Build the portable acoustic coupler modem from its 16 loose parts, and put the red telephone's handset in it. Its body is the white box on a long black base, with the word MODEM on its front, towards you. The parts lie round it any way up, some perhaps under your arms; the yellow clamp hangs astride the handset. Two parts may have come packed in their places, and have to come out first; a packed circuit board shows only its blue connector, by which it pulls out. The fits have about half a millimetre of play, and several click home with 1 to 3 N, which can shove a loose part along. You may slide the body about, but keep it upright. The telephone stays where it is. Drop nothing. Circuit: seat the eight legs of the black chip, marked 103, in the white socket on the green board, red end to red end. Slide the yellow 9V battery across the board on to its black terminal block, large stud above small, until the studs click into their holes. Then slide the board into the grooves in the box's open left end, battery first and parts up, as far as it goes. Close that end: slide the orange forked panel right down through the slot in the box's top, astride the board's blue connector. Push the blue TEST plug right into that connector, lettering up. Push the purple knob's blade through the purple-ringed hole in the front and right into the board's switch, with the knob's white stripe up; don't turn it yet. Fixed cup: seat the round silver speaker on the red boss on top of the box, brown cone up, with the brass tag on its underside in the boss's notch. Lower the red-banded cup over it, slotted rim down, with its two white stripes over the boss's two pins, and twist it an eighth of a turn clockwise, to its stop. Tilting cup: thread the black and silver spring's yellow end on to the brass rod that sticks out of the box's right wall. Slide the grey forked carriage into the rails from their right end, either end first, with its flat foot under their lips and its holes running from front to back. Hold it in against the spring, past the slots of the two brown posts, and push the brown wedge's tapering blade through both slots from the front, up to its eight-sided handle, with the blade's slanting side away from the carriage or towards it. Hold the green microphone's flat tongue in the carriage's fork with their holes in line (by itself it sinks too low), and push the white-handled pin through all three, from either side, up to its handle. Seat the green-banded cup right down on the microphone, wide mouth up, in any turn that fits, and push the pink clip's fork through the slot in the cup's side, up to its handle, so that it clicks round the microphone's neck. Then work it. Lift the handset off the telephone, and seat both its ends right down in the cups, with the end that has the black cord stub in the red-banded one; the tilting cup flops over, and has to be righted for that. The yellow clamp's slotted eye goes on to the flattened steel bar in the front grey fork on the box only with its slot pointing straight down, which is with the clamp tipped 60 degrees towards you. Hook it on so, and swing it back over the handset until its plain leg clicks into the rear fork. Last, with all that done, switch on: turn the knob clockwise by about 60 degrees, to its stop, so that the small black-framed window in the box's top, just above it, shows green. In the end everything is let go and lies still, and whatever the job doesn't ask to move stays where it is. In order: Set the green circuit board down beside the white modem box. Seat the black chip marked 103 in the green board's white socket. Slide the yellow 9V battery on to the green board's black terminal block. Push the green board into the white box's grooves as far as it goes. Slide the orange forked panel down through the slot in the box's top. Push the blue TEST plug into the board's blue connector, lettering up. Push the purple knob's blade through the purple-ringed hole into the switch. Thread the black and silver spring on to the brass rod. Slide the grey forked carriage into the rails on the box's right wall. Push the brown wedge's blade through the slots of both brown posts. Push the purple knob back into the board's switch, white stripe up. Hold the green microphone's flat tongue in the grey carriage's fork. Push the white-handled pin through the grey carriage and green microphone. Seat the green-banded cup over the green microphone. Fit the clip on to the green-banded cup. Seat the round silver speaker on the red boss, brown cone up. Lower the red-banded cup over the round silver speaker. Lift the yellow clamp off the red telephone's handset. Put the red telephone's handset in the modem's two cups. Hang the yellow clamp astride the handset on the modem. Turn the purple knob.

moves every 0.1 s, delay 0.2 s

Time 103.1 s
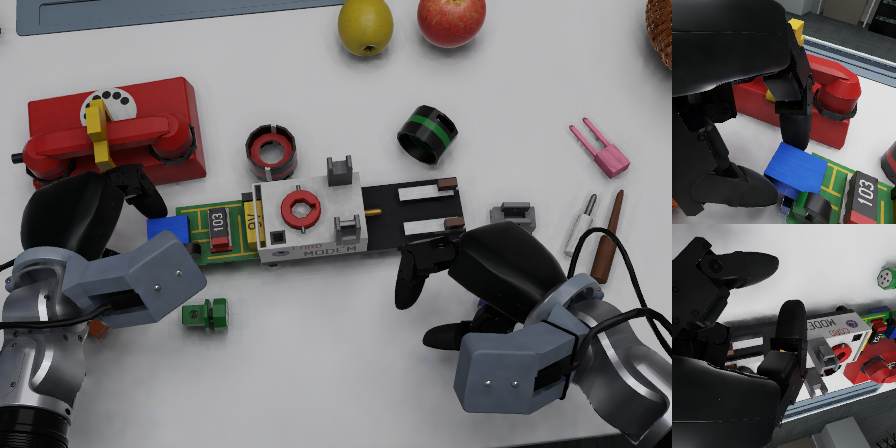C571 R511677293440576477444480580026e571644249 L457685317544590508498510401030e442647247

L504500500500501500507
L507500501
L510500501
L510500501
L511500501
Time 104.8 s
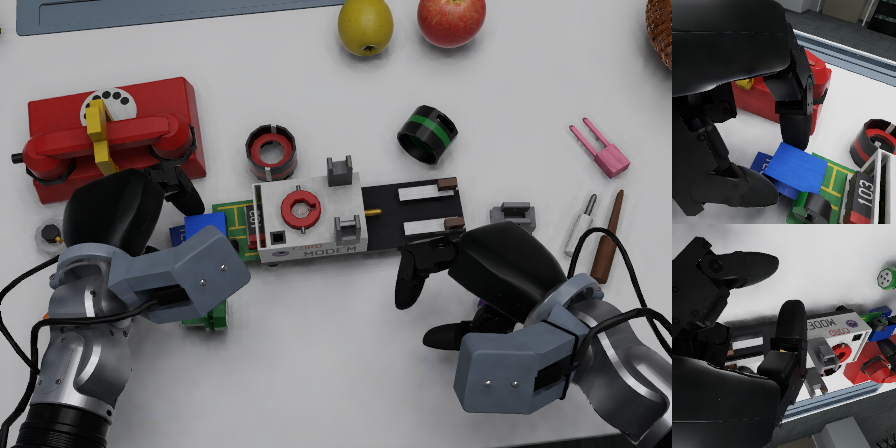C571 R511677293440576477444480580026e571644249 L466686318545589508499510400030e446650247

L503499501
L503499501
L503499501
L502500501
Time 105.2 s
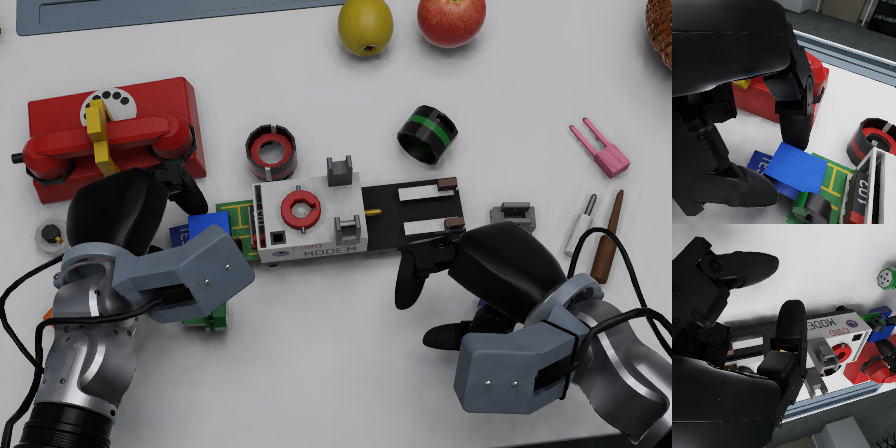C571 R511677293440576477444480580026e571644249 L467686318545589508499510401030e446650248

hold
hold
hold
hold
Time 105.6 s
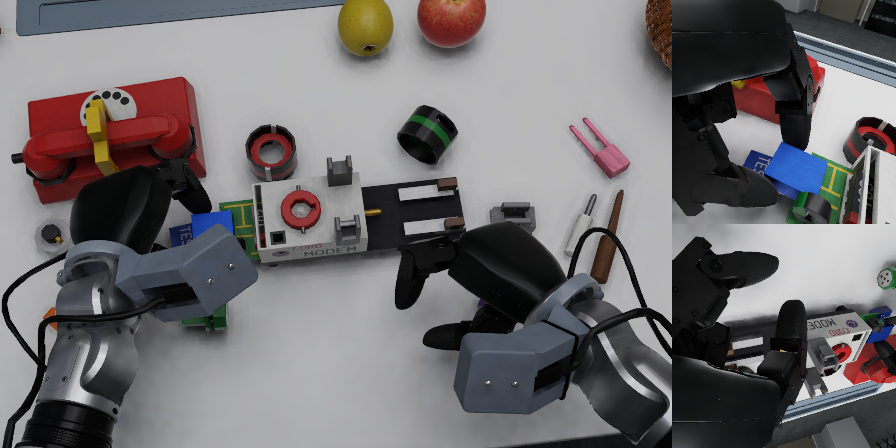C571 R511677293440576477444480580026e571644249 L467685318545589508498510401030e447650248

L503500500
L506500500
L508500500
L510499500
L511499500
L511499501
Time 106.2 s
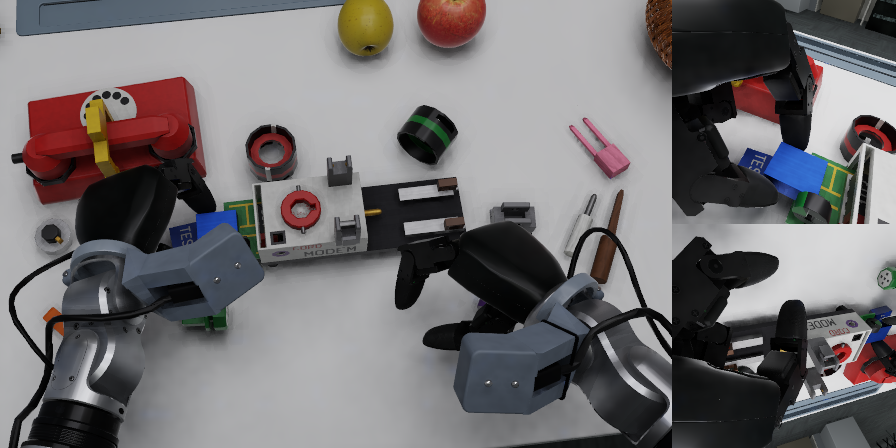C571 R511677293440576477444480580026e571644249 L469686318545589508498510401030e447650248

L510500501500500499500
L509500500
L506500500
L507499500
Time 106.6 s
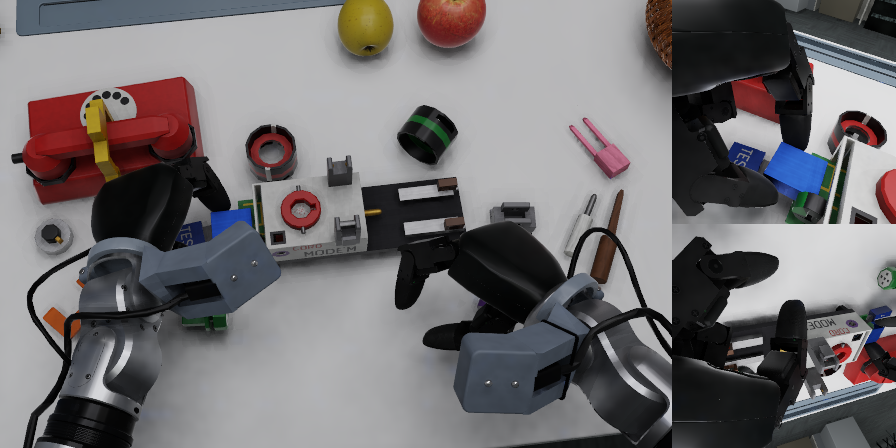C571 R511677293440576477444480580026e571644249 L472686319545589508499510400030e449651249

L508500500
L507500500
L505500500
L504500500
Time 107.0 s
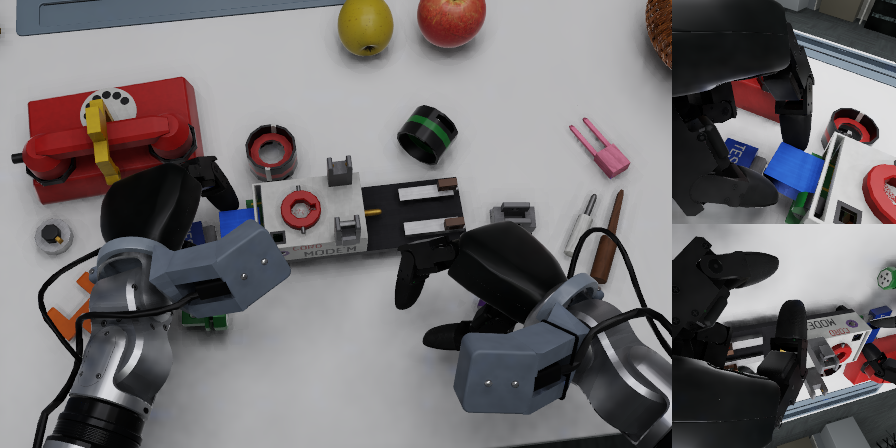C571 R511677293440576477444480580026e571644249 L474685319546589508499510400030e450651249

L505500500
L505500500
L504500500
L502500500
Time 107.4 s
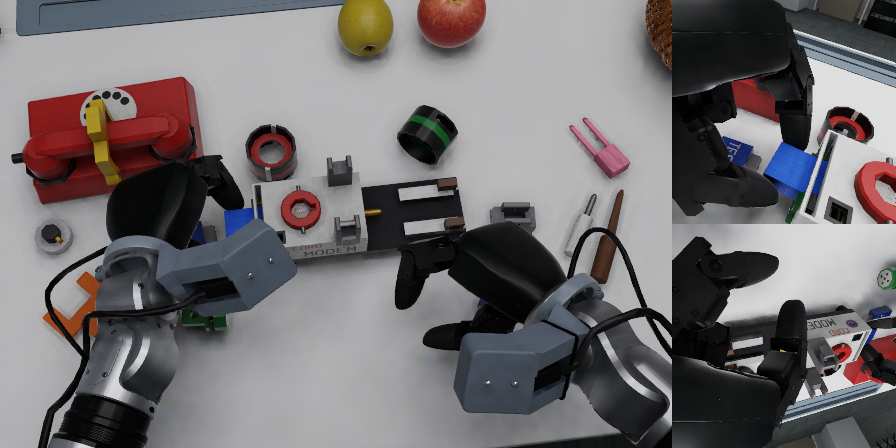C571 R511677293440576477444480580026e571644249 L475685319546589508499510400030e450652249

L502500500
hold
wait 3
L501500499499500499514
L500500499499500499514
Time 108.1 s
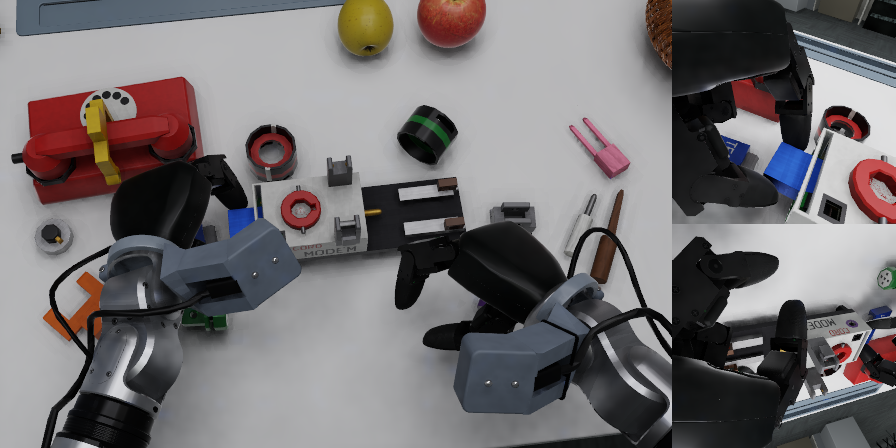C571 R511677293440576477444480580026e571644249 L476685319545589508498510401030e451652249

L500500499499500499510
L500500500500500500508
L499500500500500500506
L499500500500500500506
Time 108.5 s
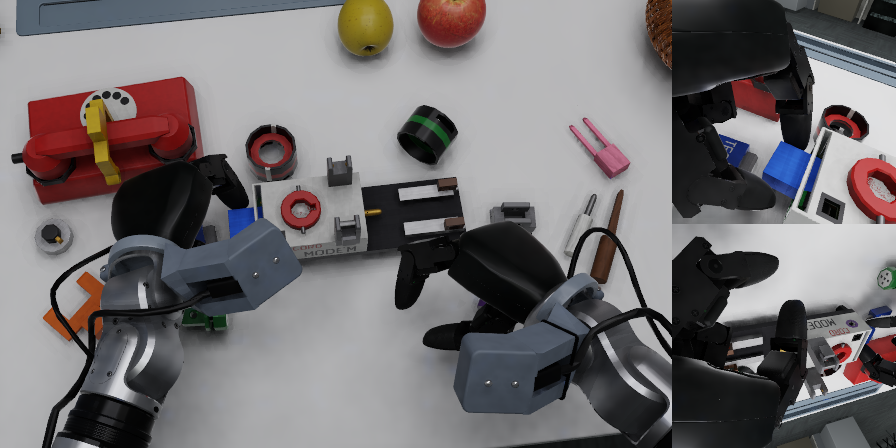C571 R511677293440576477444480580026e571644249 L476685319546589508498510400034e451652249

L499500500500500500505
L499500500500500500505
L499500500500500500505
L499500500500500500505
L495500499500500500505
L491500499500500500505
L489501499500499500505
L490502498499499500505
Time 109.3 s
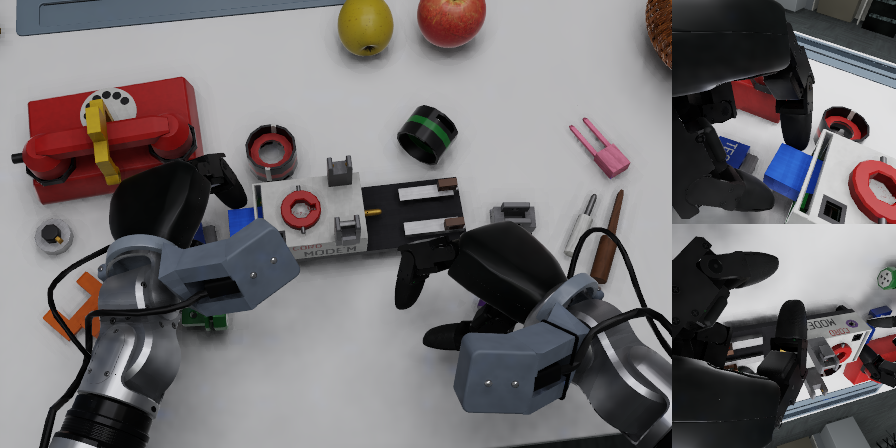C571 R511677293440576477444480580026e571644249 L474685319546589509498511401036e450651249

L492503498
L492502498
L492503498
L491502498
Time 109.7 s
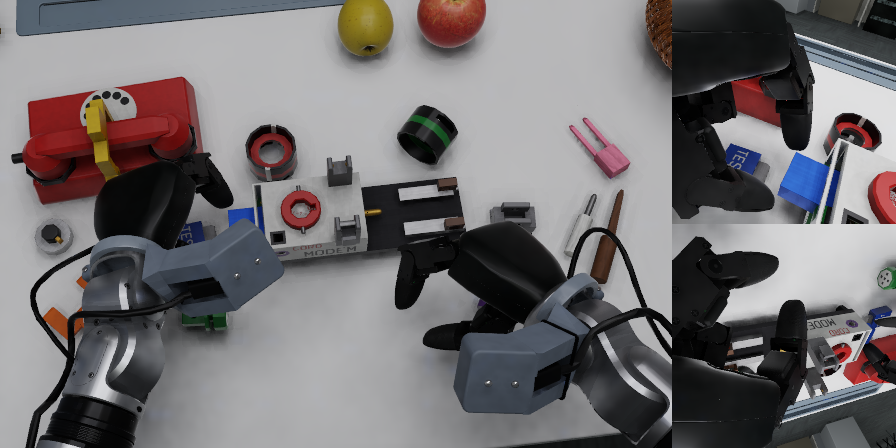C571 R511677293440576477444480580026e571644249 L472685319545589509498511401036e449651249

L493502498
L496502498
L498503498
L498503498
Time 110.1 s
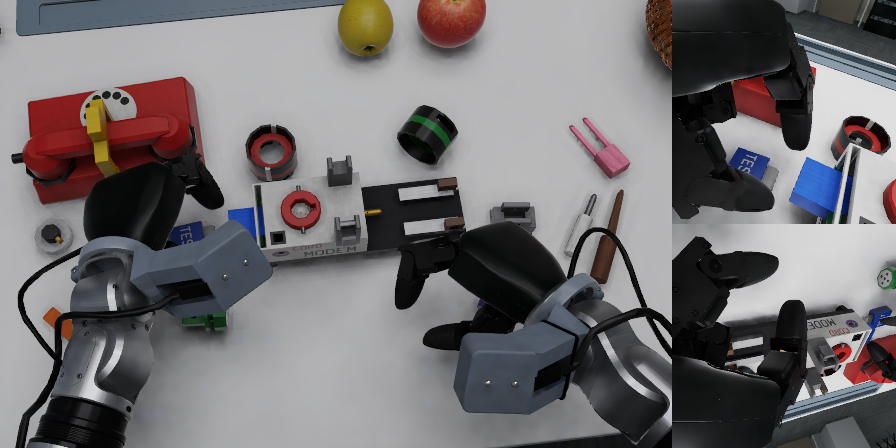C571 R511677293440576477444480580026e571644249 L470685319546589509498511401036e448650249

L498502498
L498502499
hold
L499501500500499499470
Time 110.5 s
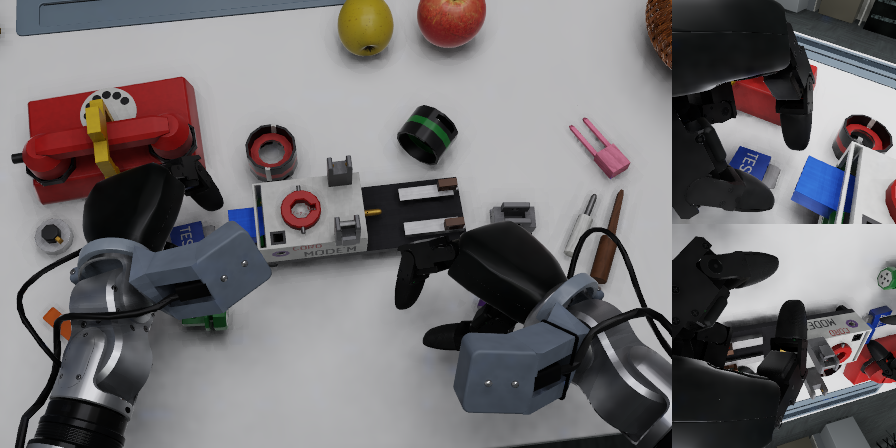C571 R511677293440576477444480580026e571644249 L470685318546589508498510401036e448650248

L500500500500500499470
L500500500500500500477
L501500500500500500491
hold
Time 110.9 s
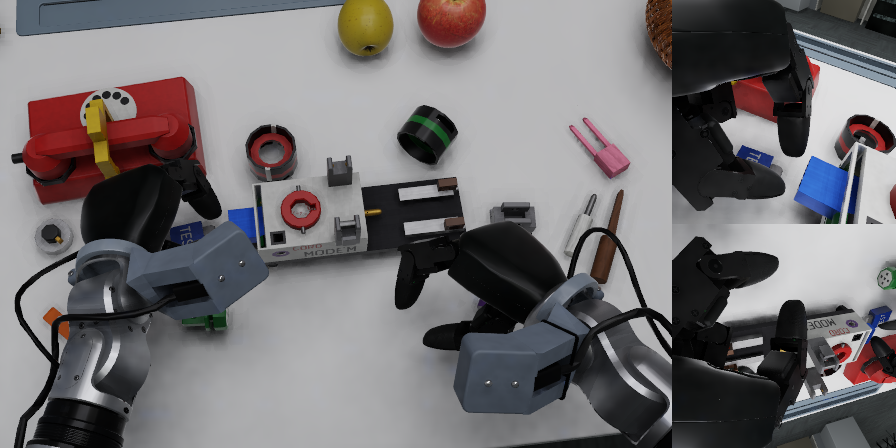C571 R511677293440576477444480580026e571644249 L470685318546588508499510400010e448650248

hold
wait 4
L503500500
L505500500
L506500501
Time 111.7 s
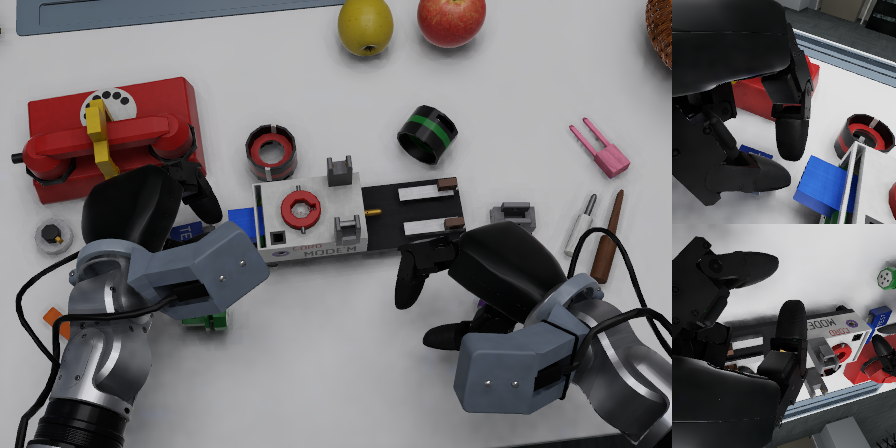C571 R511677293440576477444480580026e571644249 L470685318546588508499510400008e448651248

L506500501
L506500501
L505499501
L504498502
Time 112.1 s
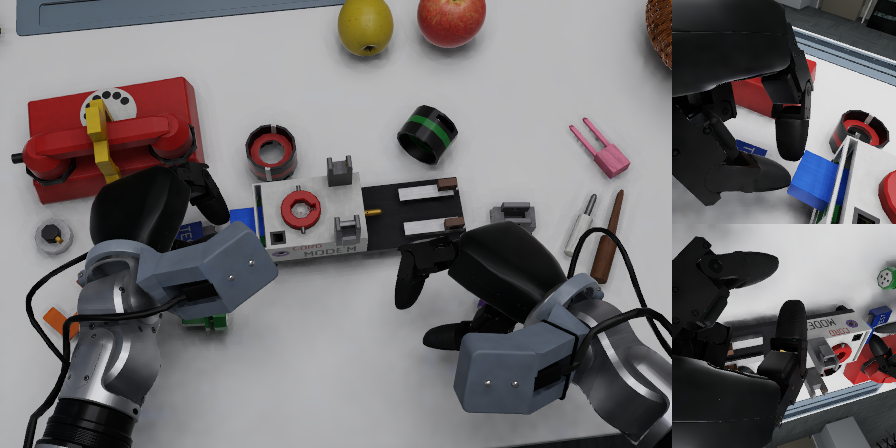C571 R511677293440576477444480580026e571644249 L472686318547588508500509400008e449651248

L504498502
L505498502501502500500
L505498501
L504498501
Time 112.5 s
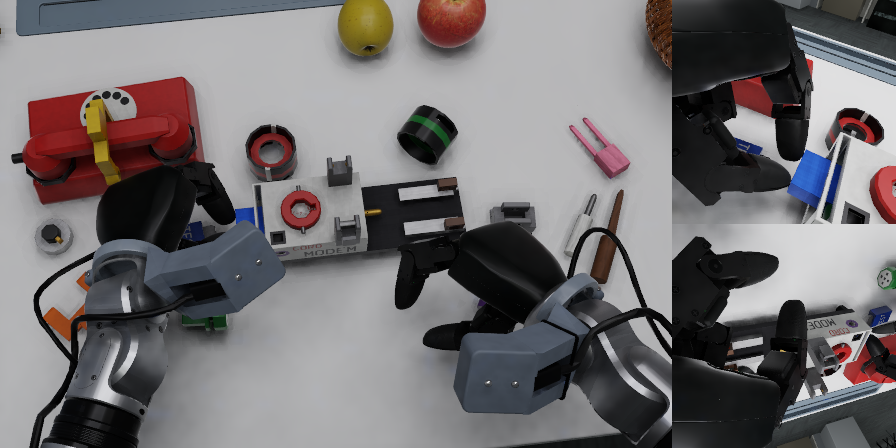C571 R511677293440576477444480580026e571644249 L473686318547588508500509400008e449651249

L503498501
L503498501
L503498501
L503498501
L503498501
L503499501
L503499501
L503499501
L502499500
L502499500
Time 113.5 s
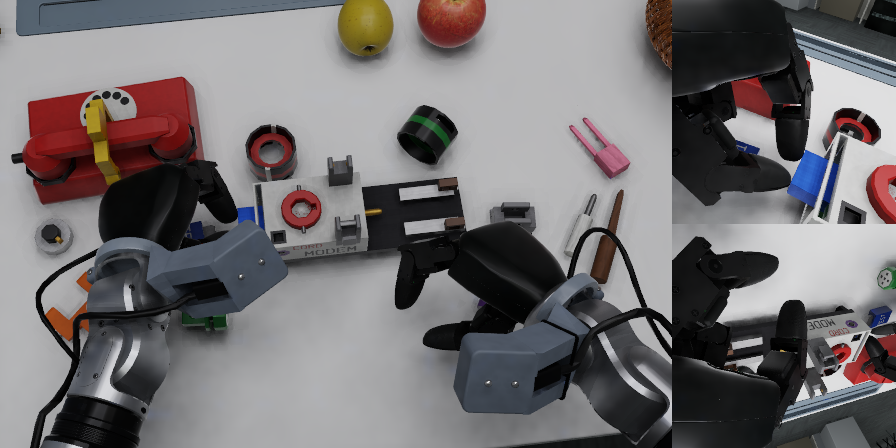C571 R511677293440576477444480580026e571644249 L473686319546588508499510400008e449651249

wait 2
L495497500500501501534
L489494499501502503534
L485493497502506508528
L480494496503508513518
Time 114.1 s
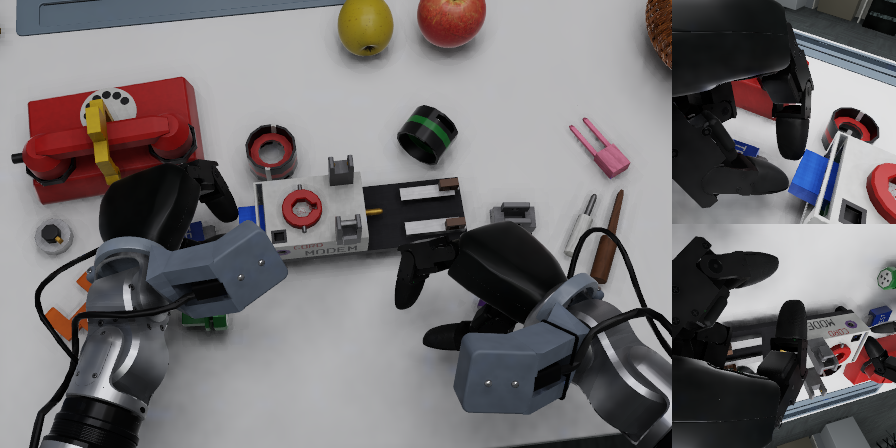C571 R511677293440576477444480580026e571644249 L473685318546589507495510401021e448650249

L472499490502508517513
L471501486502509518509
L466502479502509518507
L462502475502509517506
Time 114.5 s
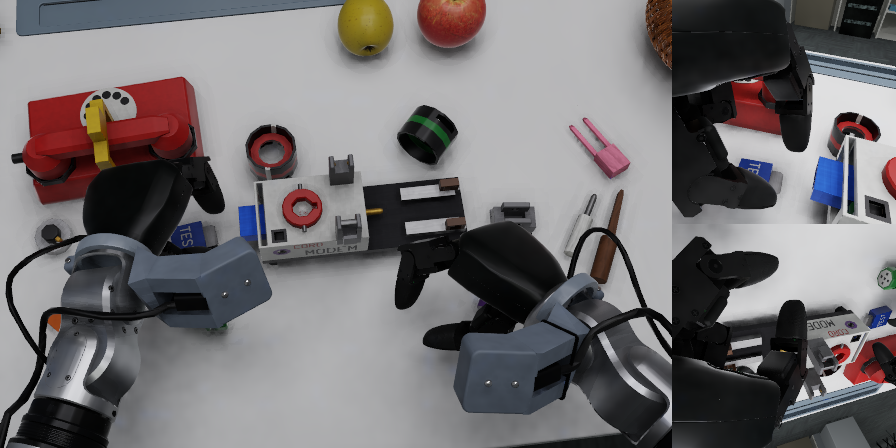C571 R511677293440576477444480580026e571644249 L468683315532594506480513403033e443647247

L470501483502504512506
L470498485504504511505
L466498482504504512505
L466499483503503512505
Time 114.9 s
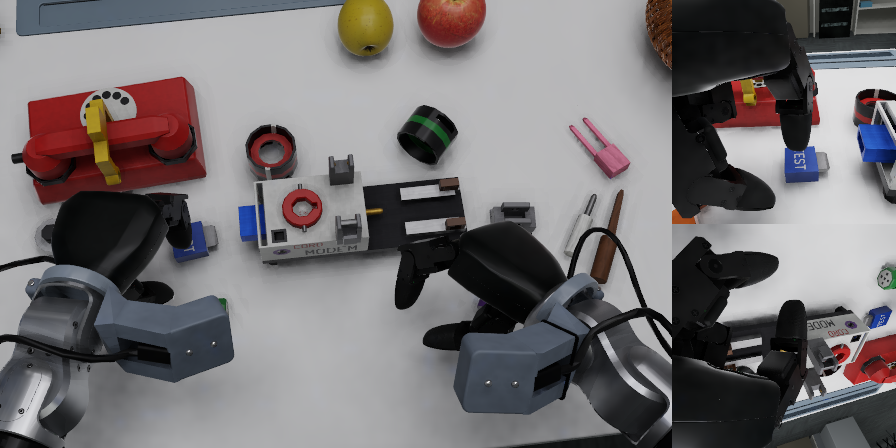C571 R511677293440576477444480580027e571644249 L461683308519598504466511406034e437642241

L470498486503504511505
L471499488503504511505
L468501487503503513505
L472503490504503513505
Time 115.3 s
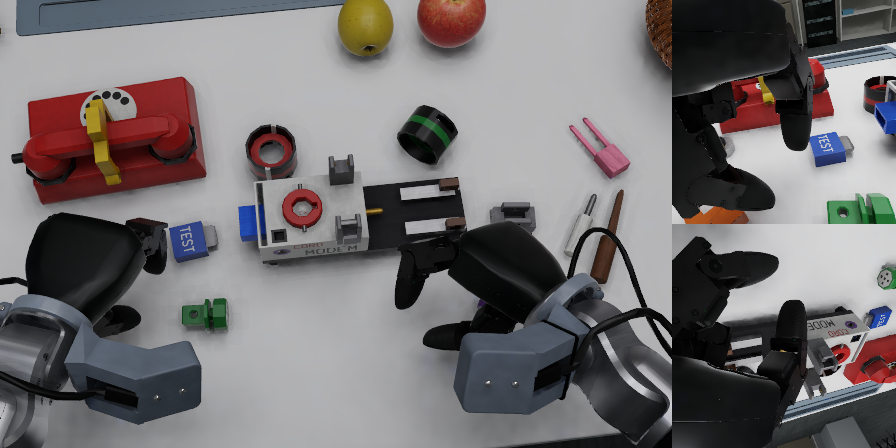C571 R511677293440576477444480580027e571644249 L453684301507600506455508411035e433638237

L474503492503503513505
L477503494503503512500
L479504495502501509500
L482506496501500509500
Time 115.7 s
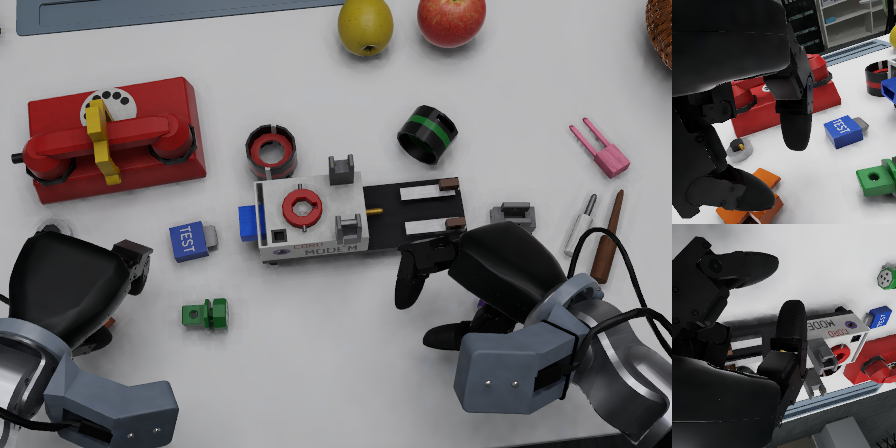C571 R511677293440576477444480580027e571644249 L448684297496599509447506416035e431635235

L483507498501500509500
L483509499501501510500
L483508500502501511500
L484507500502500510500
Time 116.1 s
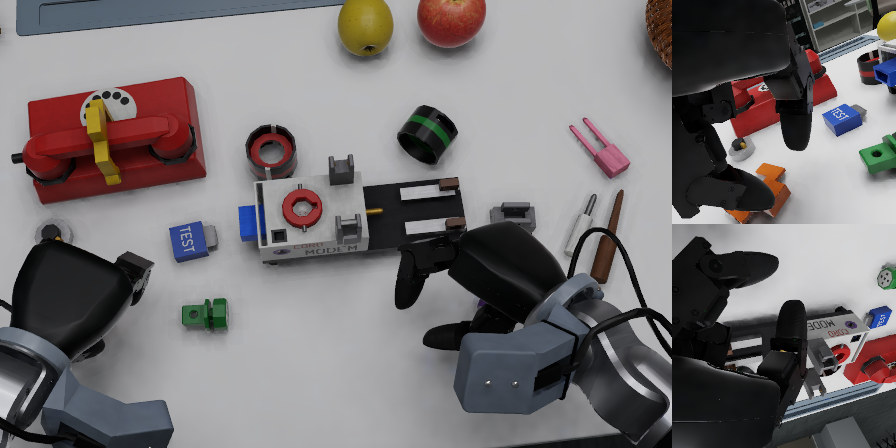C571 R511677293440576477444480580027e571644249 L447687296490599511441503419035e431634235

L485504500502498507500
L485502501501497504500
L486500501501496503500
L486500501501496503500
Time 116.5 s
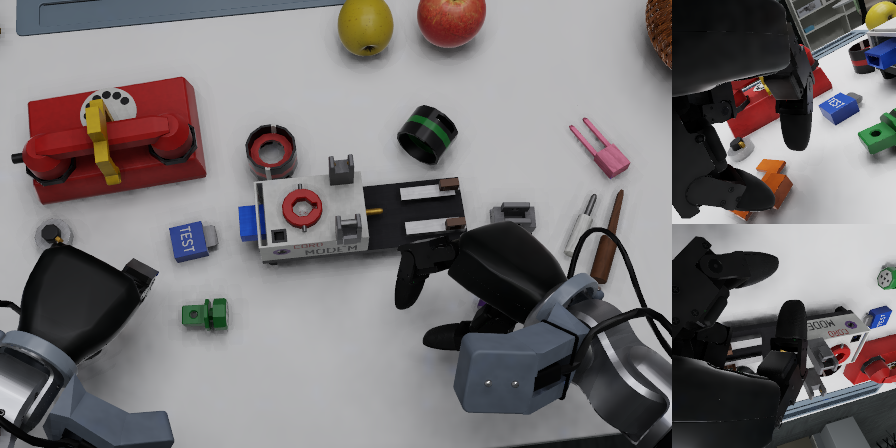C571 R511677293440576477444480580027e571644249 L446689296484598513438500422035e431635235

L486499501501495503500
L486499501501495503500
L489499501501496502500
L493499501
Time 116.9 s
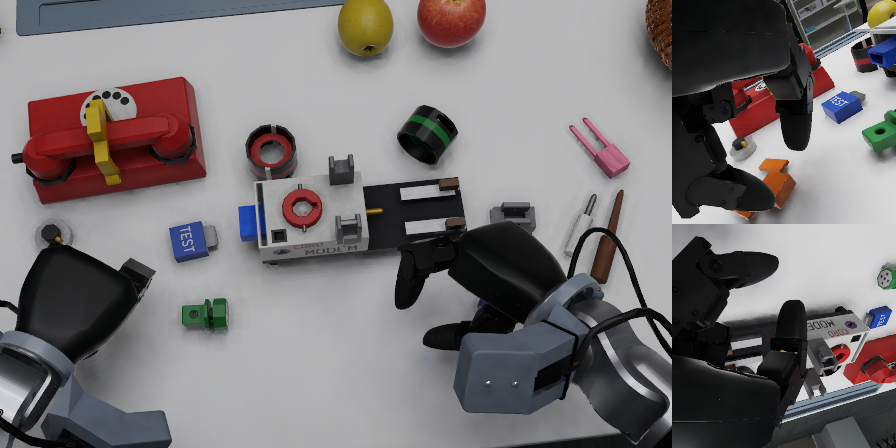C571 R511677293440576477444480580027e571644249 L445689296483598513439500421035e431634235

L496500500
L497500499
hold
hold
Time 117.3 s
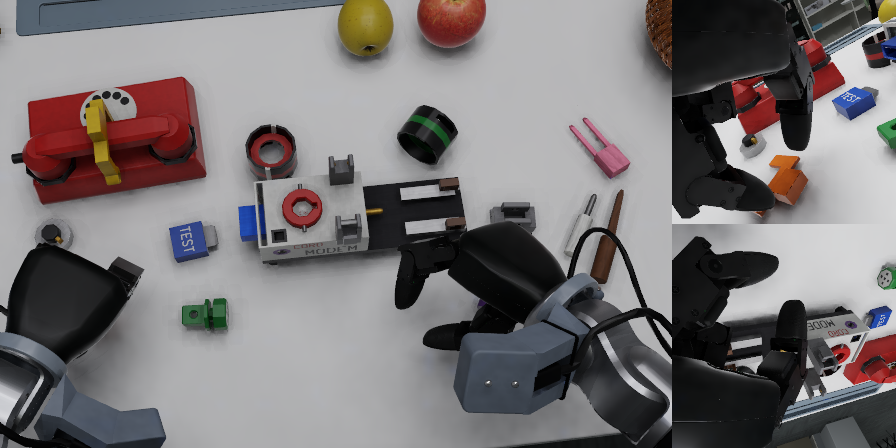C571 R511677293440576477444480580027e571644249 L443689296482597513441499419035e430634235

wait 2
L500505501
L500509501
L500512501
L501511500
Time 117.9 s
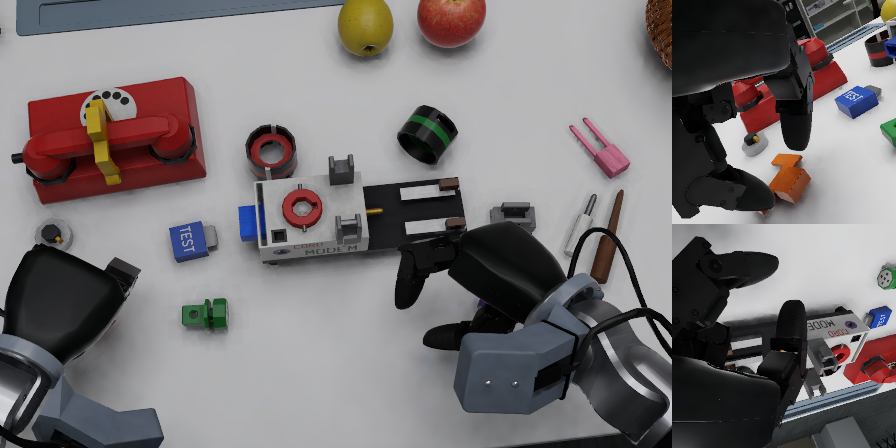C571 R511677293440576477444480580027e571644249 L442689296482597513442500419035e431635235

L501508500
L501507500
L501507501
L501508501
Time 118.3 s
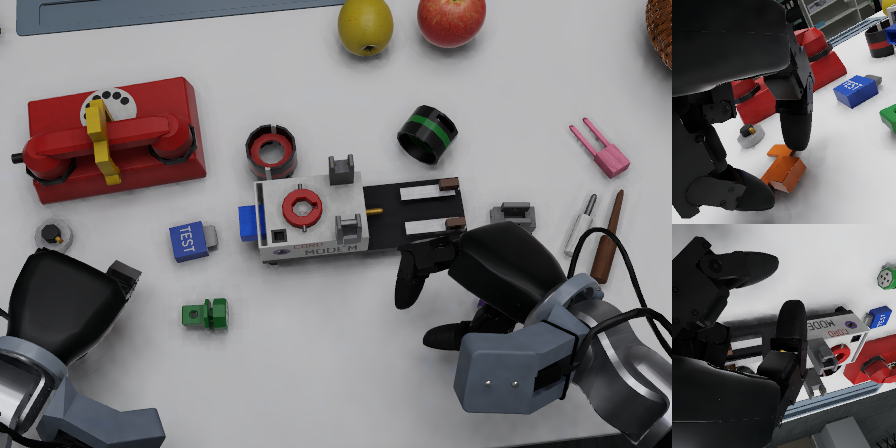C571 R511677293440576477444480580027e571644249 L442692296482597513442500419035e432636236

L501508501
L502506500
L502503500
L502501500
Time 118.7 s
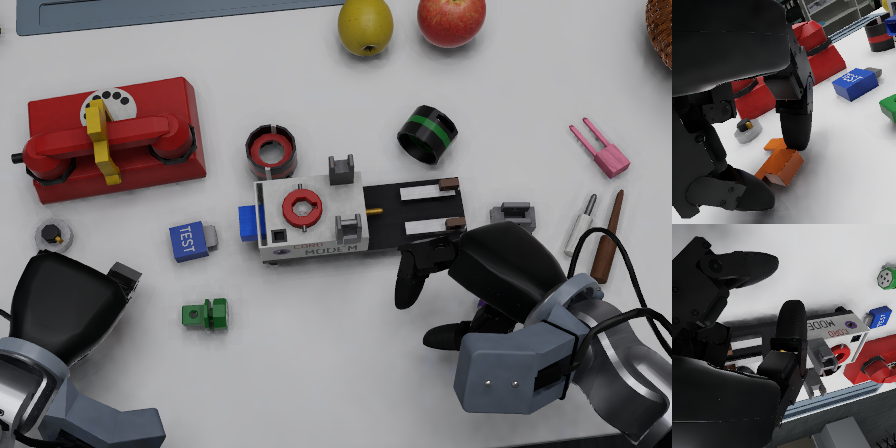C571 R511677293440576477444480580027e571644249 L442695297482597513442500419035e432637237

L503501500
L503501500
L502501500
L502501500
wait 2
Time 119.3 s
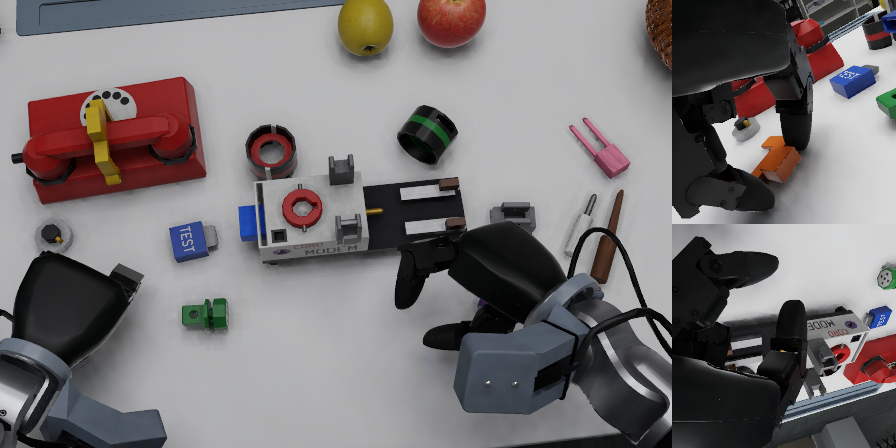C571 R511677293440576477444480580027e571644249 L442695297482597513441500419035e432637237

L500500500500501501472
L500500500500500501472
L500500500500500500479
L500499501500500500489
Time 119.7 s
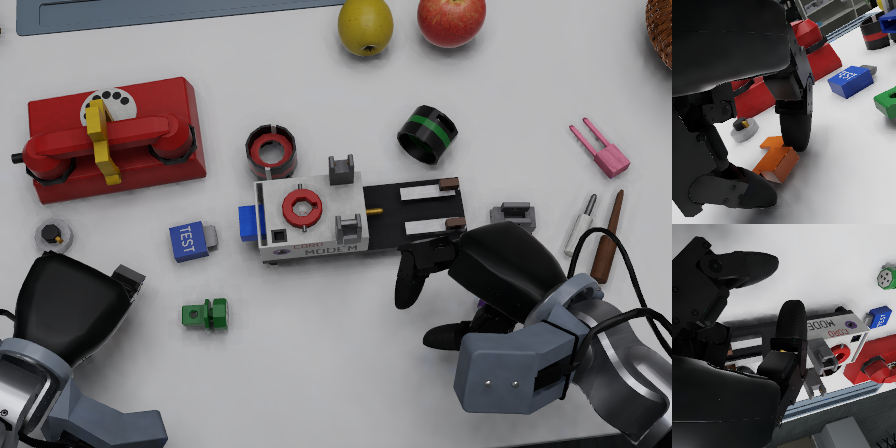C571 R511677293440576477444480580027e571644249 L442695297481597513441499420023e432637237

L500500500499500500489
L500500500499500500489
hold
hold
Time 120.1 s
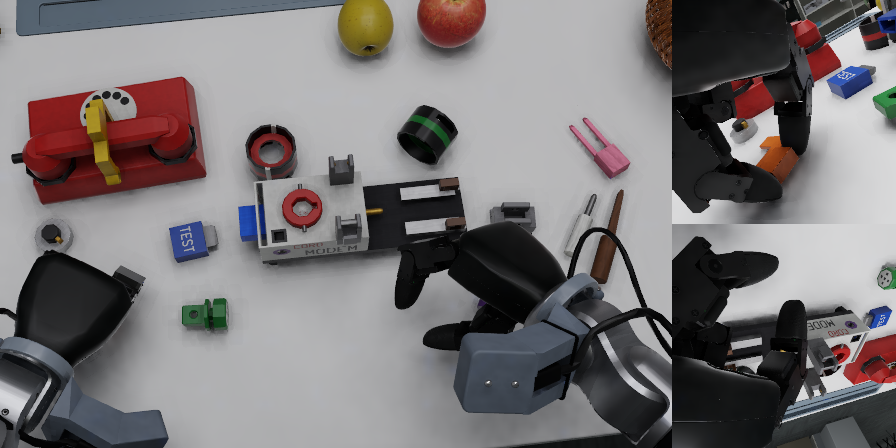C571 R511677293440576477444480580027e571644249 L442695297481597513441499420023e432637237

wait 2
L500496500498497493490
L500491500496494487490
L502488502494491482490
L505486503494491481490
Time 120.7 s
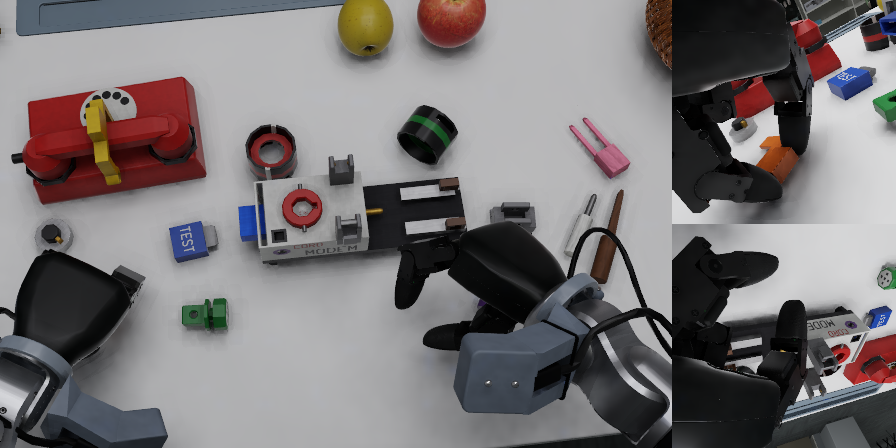C571 R511677293440576477444480580027e571644249 L443694296487599510443501418023e432637238

L509485506494491480490
L512483507494491480490
L516481511494490480490
L521479512494490480490
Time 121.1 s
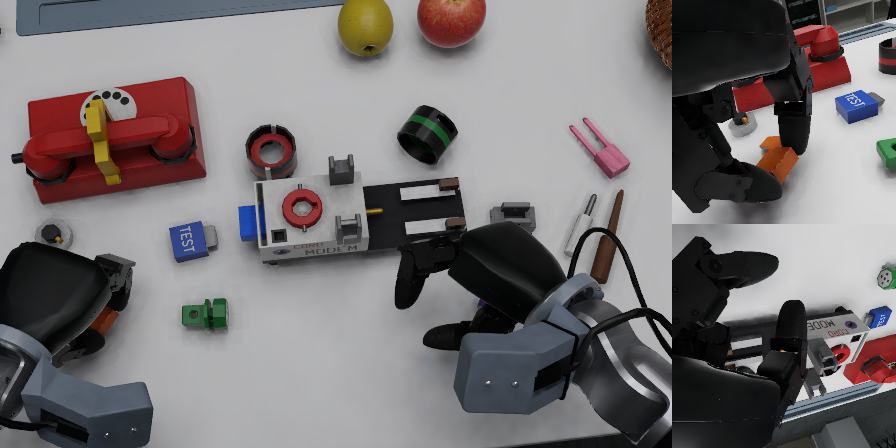C571 R511677293440576477444480580027e571644249 L446689298512599501454506411023e432637239

L526476516494491480490
L528474518495491480490
L531473519495491480490
L532473519494490480490
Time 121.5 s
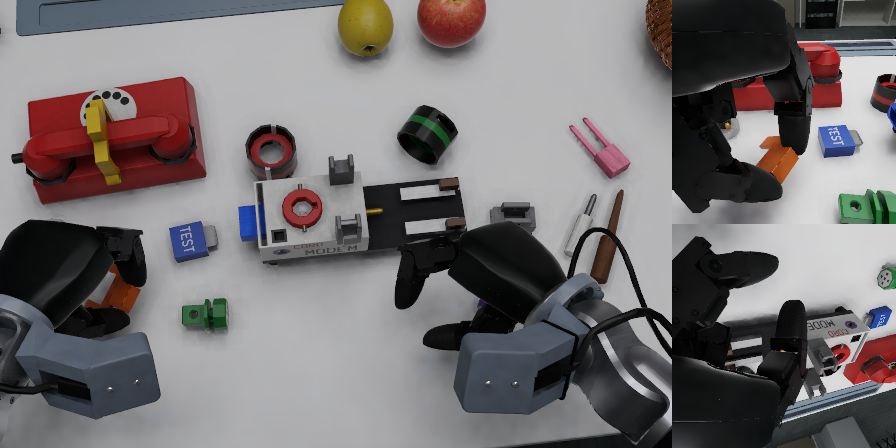C571 R511677293440576477444480580027e571644249 L454682303532595497465509407023e433638240

L533472520494490480490
L533472520494490480490
L532473519494491481490
L530474518494491481490
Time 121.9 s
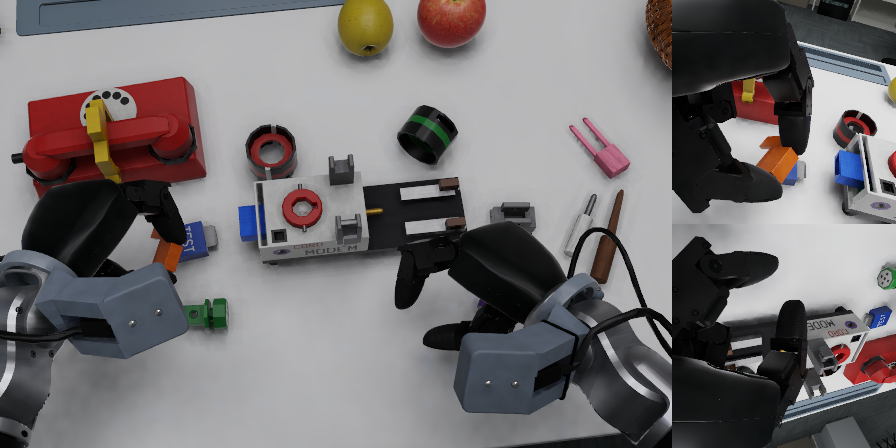C571 R511677293440576477444480580027e571644249 L465673310554584496478509403023e436642244

L528477516494491481490
L526480514494491481490
L521484512495491481490
L517487510495492483490
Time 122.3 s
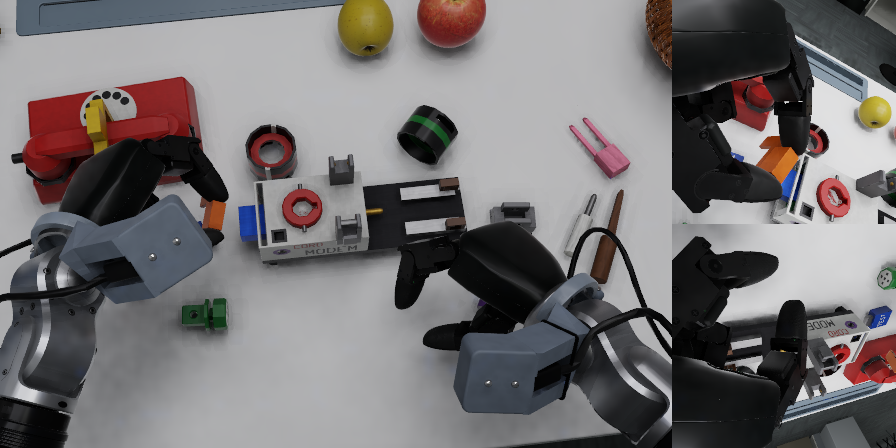C571 R511677293440576477444480580027e571644249 L475665316573569497491505401023e441645249

L511490508497494488490
L509493507497494488490
L508495506497493485490
L507499505496492482490
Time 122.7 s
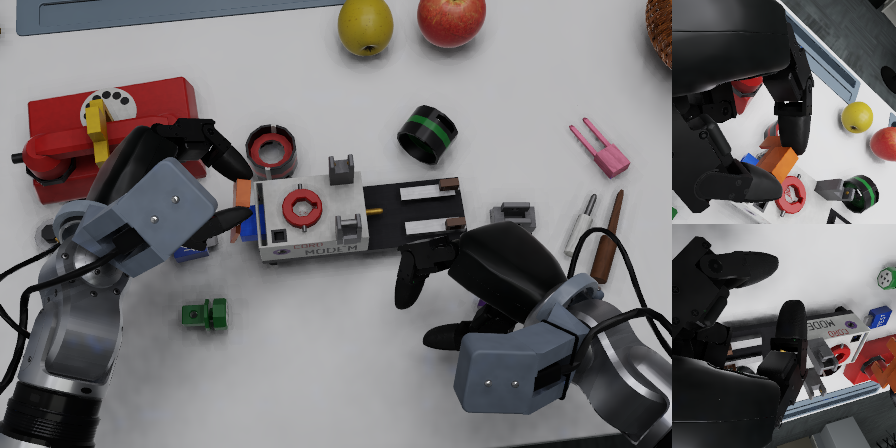C571 R511677293440576477444480580027e571644249 L480663319584555500500500400023e445648250

L503503503495491482490
L502503501497494488490
L502502501499497494490
L502503500501499497490
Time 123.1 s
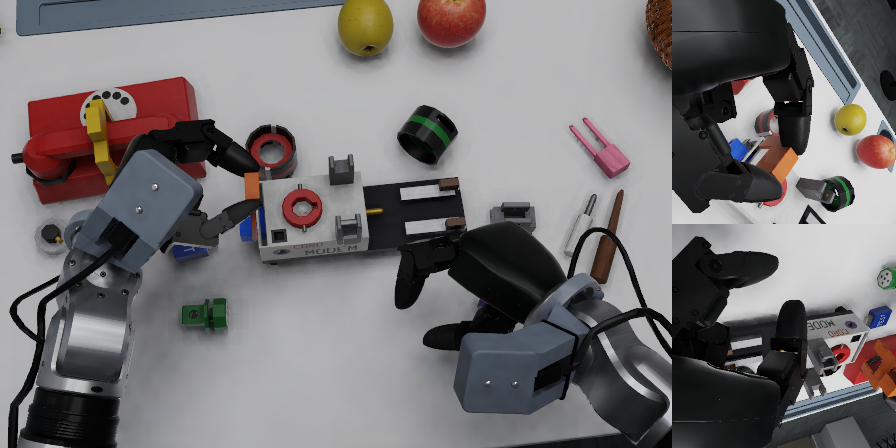C571 R511677293440576477444480580027e571644249 L481663320593536506510493401023e449651250

L503506500
L504503500
L504500500
L504498499
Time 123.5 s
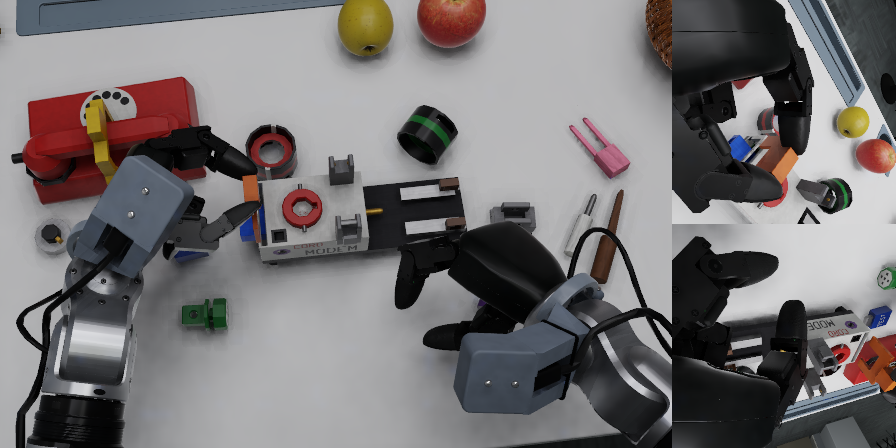C571 R511677293440576477444480580027e571644249 L480665320594534508511492401023e450651249

L504498499
L504498499
L504498500
L504498500
L503499500
L502499500
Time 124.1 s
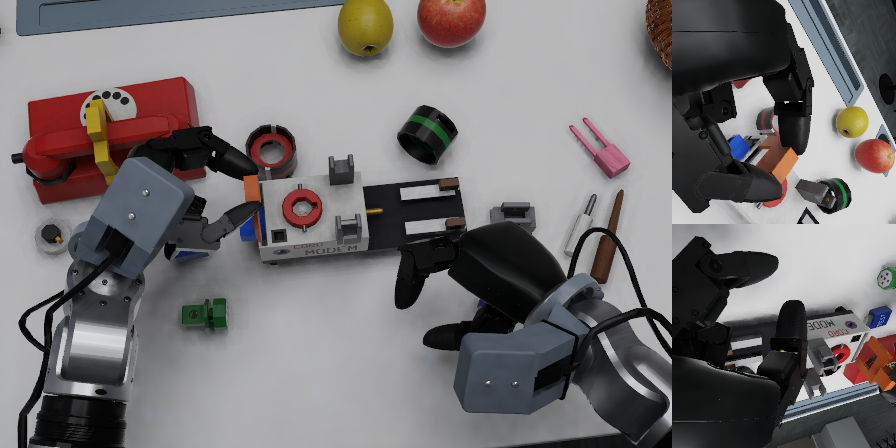C571 R511677293440576477444480580027e571644249 L481665320594534508511493401023e450652249

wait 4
L500501500
L500502500
L500503500
L500505500
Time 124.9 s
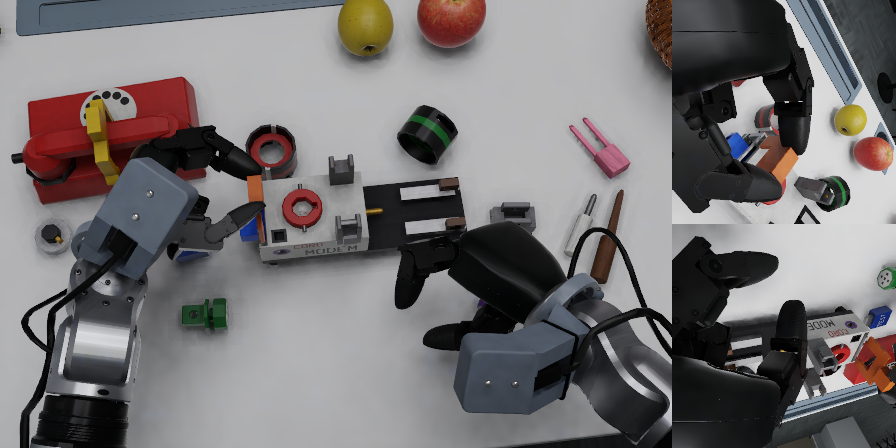C571 R511677293440576477444480580027e571644249 L482665320594534508510494401023e451652249

L500505499
L500505499
L500504499
L499505499
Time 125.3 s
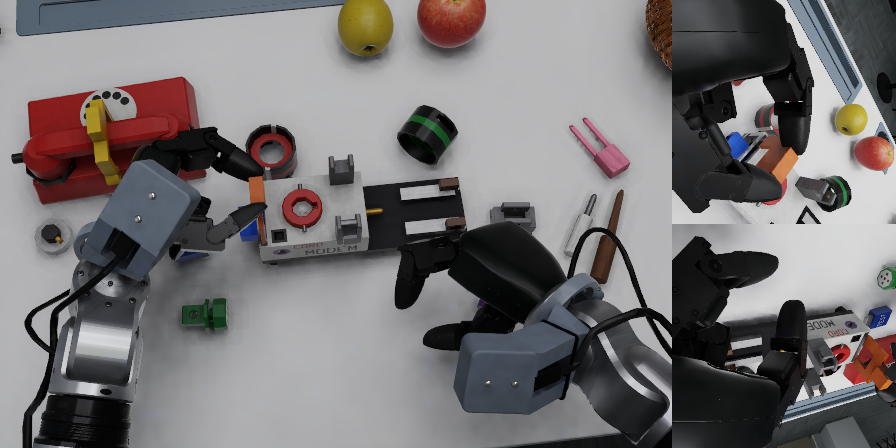C571 R511677293440576477444480580027e571644249 L482665320594534508510494401023e451652249

L499504499
L499504500
L500504500
L500504500
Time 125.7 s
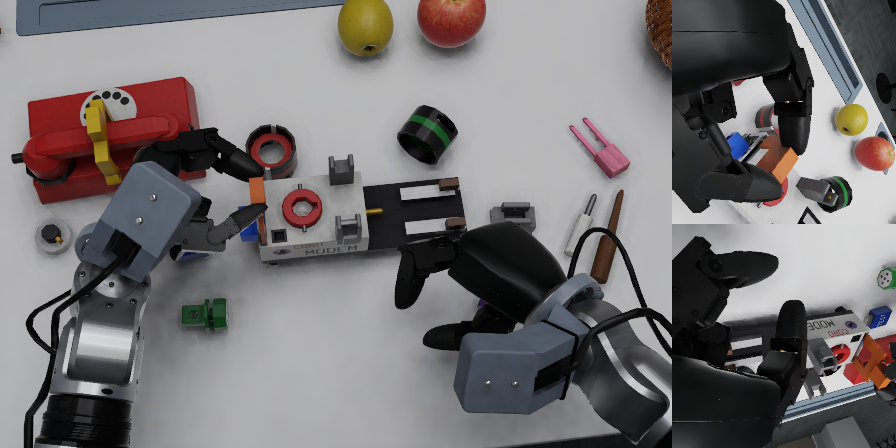C571 R511677293440576477444480580027e571644249 L482666320594534508510494401023e451652249

L500503500
L499503500
L500504499
L500504499
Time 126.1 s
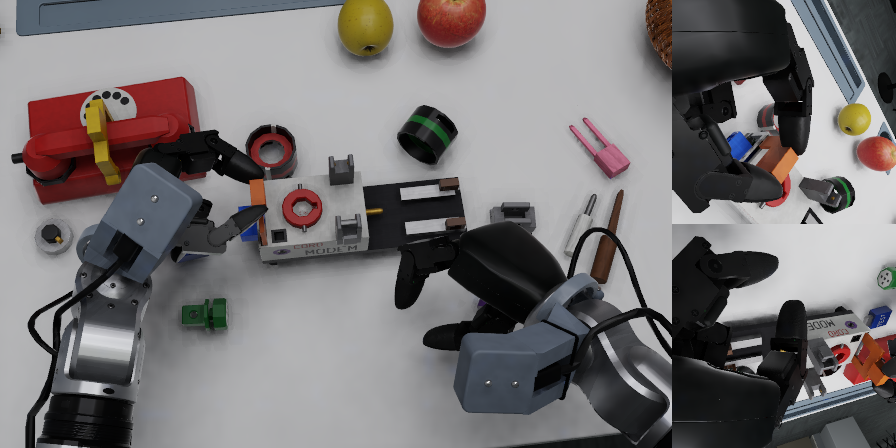C571 R511677293440576477444480580027e571644249 L482667320594534508511493401023e451652249

L500503499
L500503499
L500503499
L500503499
